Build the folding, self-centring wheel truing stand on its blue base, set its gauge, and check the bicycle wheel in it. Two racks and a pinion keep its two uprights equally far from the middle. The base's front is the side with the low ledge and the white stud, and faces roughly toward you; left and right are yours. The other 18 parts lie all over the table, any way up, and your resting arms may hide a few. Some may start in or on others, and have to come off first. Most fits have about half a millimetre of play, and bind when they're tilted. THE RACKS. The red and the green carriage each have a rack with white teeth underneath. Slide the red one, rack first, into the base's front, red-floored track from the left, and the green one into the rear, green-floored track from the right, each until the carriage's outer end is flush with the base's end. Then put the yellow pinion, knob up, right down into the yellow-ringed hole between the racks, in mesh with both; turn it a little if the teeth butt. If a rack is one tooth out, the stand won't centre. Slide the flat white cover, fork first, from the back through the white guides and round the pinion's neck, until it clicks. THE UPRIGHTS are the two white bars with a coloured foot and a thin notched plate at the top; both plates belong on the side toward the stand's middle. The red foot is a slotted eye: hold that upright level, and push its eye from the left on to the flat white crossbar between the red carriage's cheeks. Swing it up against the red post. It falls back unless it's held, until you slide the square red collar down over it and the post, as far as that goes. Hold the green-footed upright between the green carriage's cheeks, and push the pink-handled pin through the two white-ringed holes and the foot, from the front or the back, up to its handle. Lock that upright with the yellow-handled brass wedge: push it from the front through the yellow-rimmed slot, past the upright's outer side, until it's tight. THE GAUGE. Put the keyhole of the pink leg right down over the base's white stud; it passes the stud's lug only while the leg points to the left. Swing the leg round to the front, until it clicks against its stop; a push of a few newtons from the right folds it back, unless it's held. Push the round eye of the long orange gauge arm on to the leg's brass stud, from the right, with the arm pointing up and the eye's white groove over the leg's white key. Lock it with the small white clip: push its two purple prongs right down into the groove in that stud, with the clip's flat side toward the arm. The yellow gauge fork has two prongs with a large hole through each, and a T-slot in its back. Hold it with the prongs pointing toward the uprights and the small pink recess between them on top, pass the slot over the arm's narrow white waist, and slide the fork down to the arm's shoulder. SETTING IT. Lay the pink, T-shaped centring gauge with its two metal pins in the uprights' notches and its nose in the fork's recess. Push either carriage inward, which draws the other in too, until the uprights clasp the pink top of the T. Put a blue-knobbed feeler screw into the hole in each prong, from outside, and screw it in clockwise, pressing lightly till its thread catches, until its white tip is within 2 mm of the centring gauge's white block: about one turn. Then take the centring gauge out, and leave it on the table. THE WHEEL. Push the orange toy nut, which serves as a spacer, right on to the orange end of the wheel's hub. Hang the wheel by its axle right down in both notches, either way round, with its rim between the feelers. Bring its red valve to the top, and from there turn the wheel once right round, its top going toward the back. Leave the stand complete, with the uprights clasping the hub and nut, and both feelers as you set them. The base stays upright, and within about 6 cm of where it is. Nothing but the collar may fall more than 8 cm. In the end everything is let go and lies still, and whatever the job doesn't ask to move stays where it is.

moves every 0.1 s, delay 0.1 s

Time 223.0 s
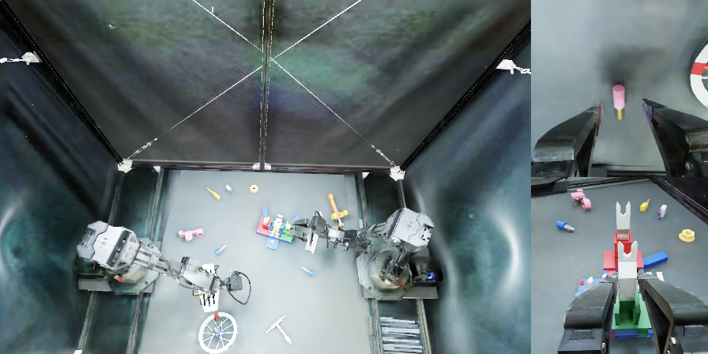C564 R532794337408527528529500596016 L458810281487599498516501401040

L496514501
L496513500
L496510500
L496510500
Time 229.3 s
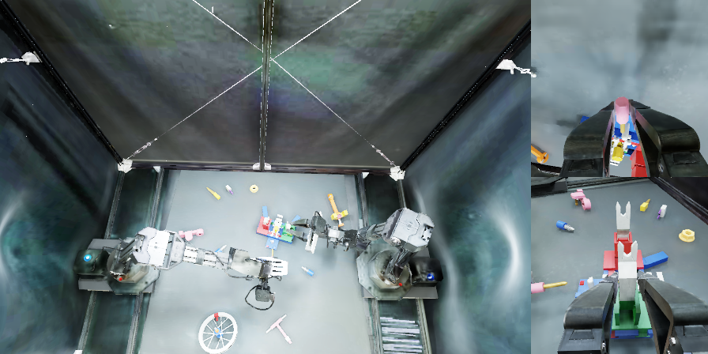C564 R532794337408527528529500596016 L519809307525595520403522514012

L518496514501509496490
L516495513501509496490
L515494514500509496490
L513495513500507496490
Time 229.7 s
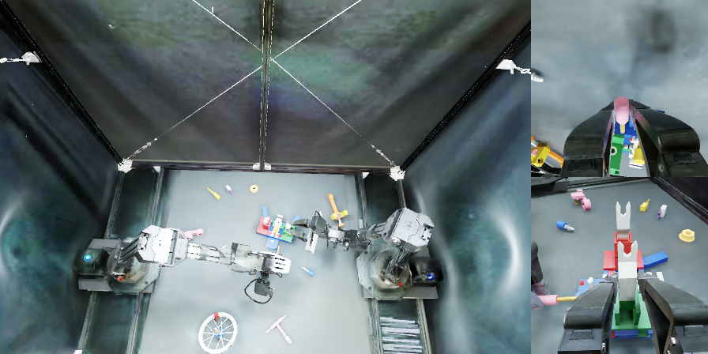C564 R532794337408527528529500596016 L523811311528594517407523527012

L510493511500503497490
L509492510
L508492511
L510490512500499497490
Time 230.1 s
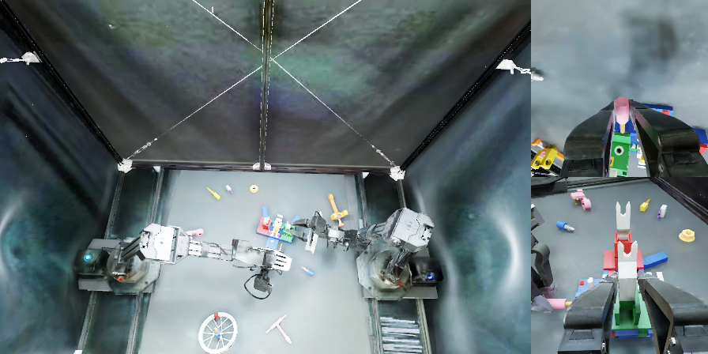C564 R532794337408527528529500596016 L524811313529594517408523531012

L509491514500499497490
L508491511499499497490
L508491507499499497490
L508489505500499497490
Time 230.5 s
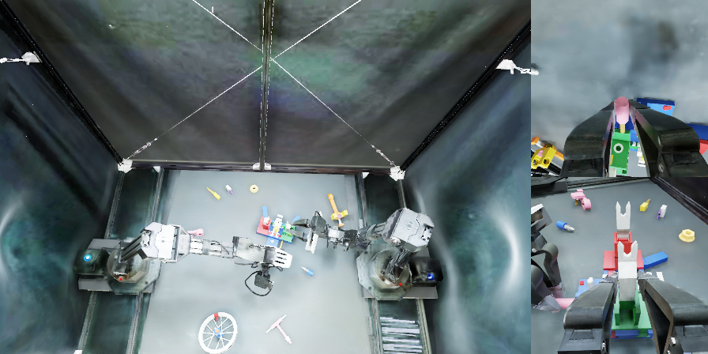C564 R532794337408527528529500596016 L525811315529594516408523531012

L508490504500499497490
L508489504500499497490
L507490504500499497490
L505492504
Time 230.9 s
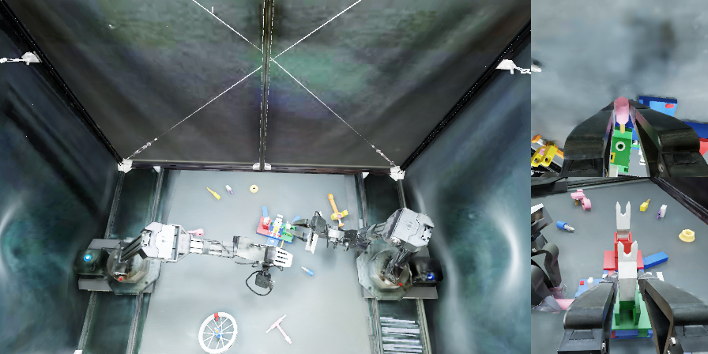C564 R532794337408527528529500596016 L526810315530594516408524531012

L503495504
L503495502
L502496500
L501497500
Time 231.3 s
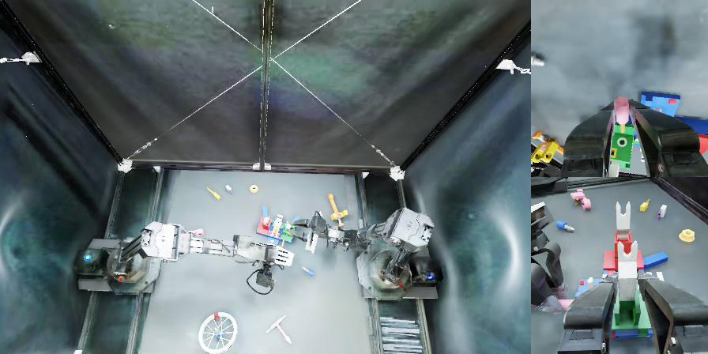C564 R532794337408527528529500596016 L526810316531594517408525530012

L501496500
L501497500
L501497500
hold
L501497500
L500497500
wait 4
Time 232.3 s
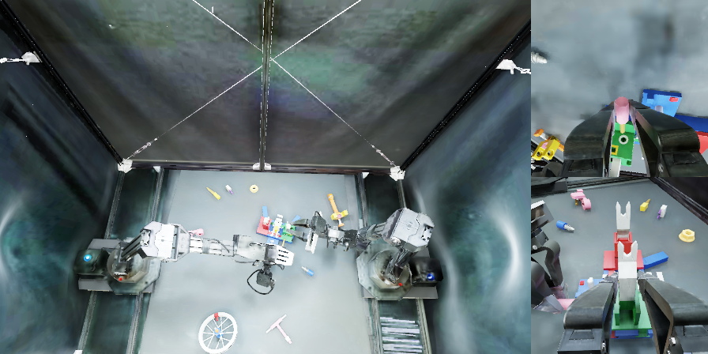C564 R532794337408527528529500596016 L527809316532593517408526530012

hold
L500500503
L501500505
R499500501 L502500506
L502500507499500500490
L503500506
L502502505
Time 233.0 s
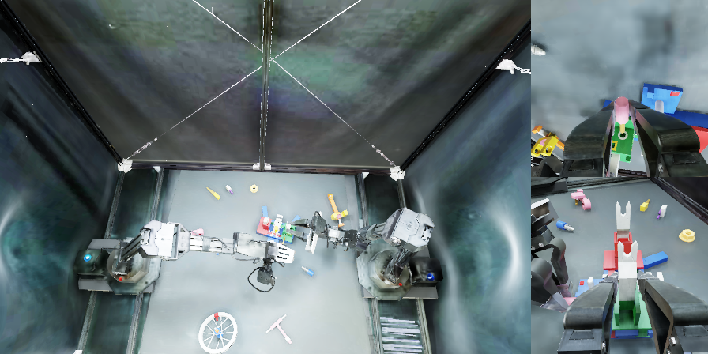C564 R532794337408527528529500596016 L527808318532593516408526529012

L502502504
L501503500
L500504499
L499505499
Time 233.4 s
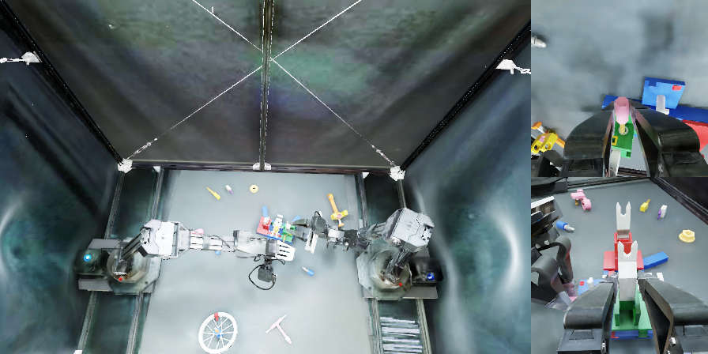C564 R532794337408527528529500596016 L528808320532593516408527529012

L500505498
L500504499
L499504499
L499504499
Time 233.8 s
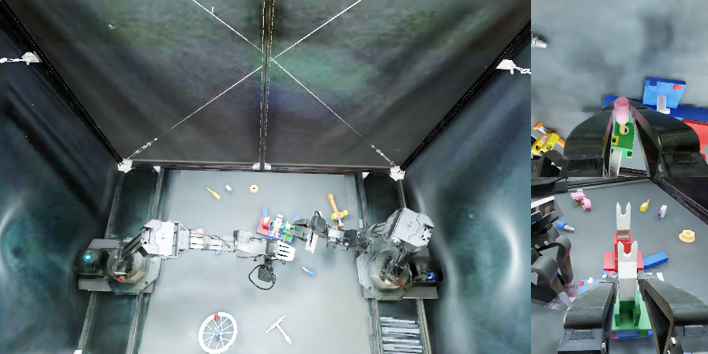C564 R532794337408527528529500596016 L528808320532593516408527529012

L500503499
L499503499
hold
hold
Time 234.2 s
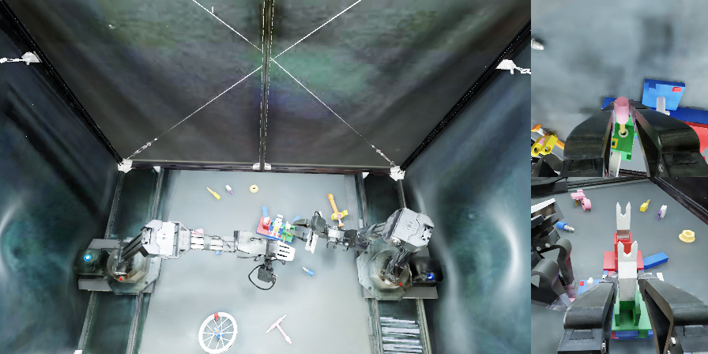C564 R532794337408527528529500596016 L528808320532593516408526529012

hold
L500501500
L500500501500499499490
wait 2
L499501502
L499501503
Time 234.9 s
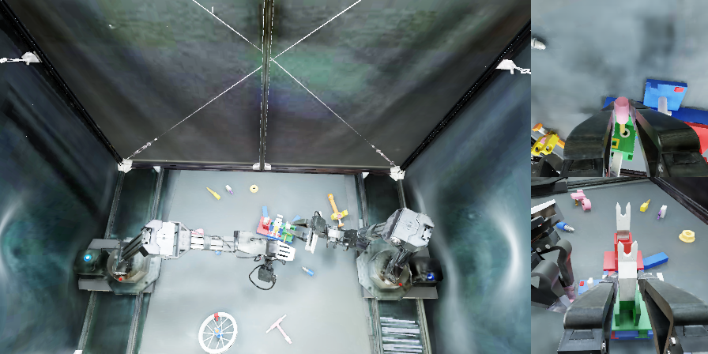C564 R532794337408527528529500596016 L528808320533593516408527529012

L500500503
L501500505
L500500506
L500501505
L500501504
L501500503
L501500503
L501499503
L501499502
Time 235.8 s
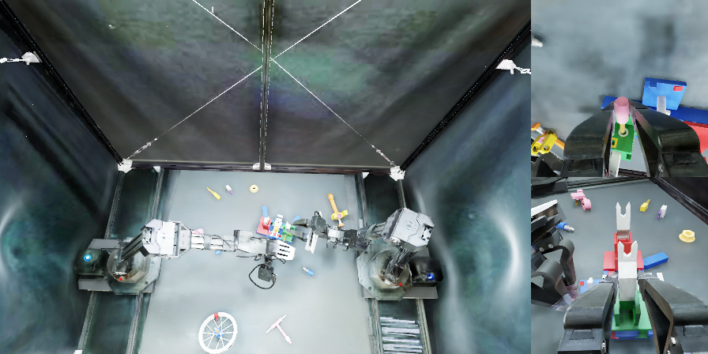C564 R532794337408527528529500596016 L528809321532593516408527529012

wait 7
L500501502
L501500504
L502500509
L503500511
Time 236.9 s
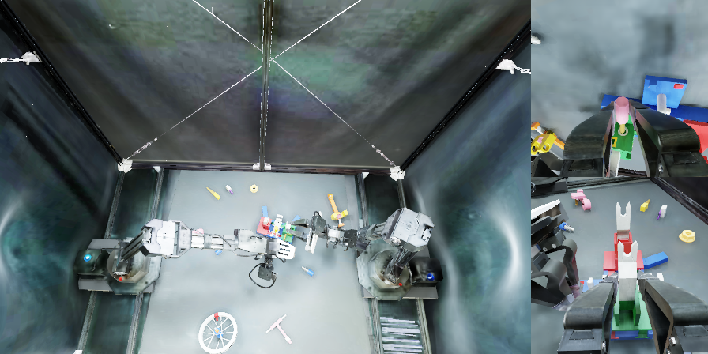C564 R532794337408527528529500596016 L528809322532593516408527529012

L503499511
L503498510
L503500508
L503499509
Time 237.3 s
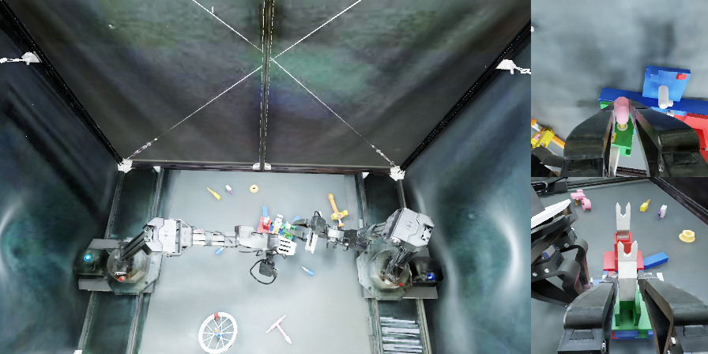C564 R532794337408527528529500596016 L529809325532593516408527529012

L503499508
L502499506
L501500504
L501499503
